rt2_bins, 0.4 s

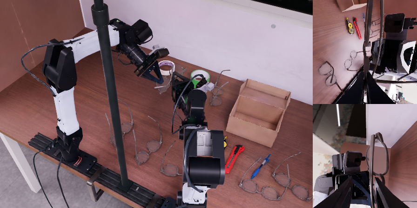R 321 -14 297, 64 76 13, 17 3 -99, 34. L 298 33 281, -5 -82 -57, -27 -54 80, 4. Camera -430 -374 1021, 60 35 -72, 50 -87 0

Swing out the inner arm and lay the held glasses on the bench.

0 125 127 119 127 133 129 255 128 128 128 127 128 128 255
